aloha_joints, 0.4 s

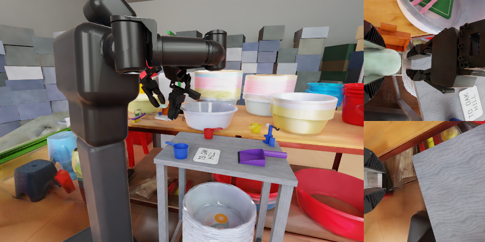R joints -95 -23 93 -110 126 -66 -35, 382 24 98, -5 26 -97, -98 -18 0, 24. L joints -91 67 -80 -139 79 64 -9, 360 103 164, 23 -48 -85, -96 -24 -12, 45. Camera -275 -706 360, 68 68 -28, 71 -71 0
[-1.597, 1.165, -1.404, -2.430, 1.372, 1.114, -0.163, 0.48, -1.654, -0.398, 1.625, -1.919, 2.198, -1.159, -0.612, 0.25]

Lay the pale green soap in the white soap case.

[-1.592, 1.141, -1.411, -2.430, 1.366, 1.117, -0.151, 0.00, -1.654, -0.398, 1.625, -1.919, 2.198, -1.159, -0.612, 0.00]
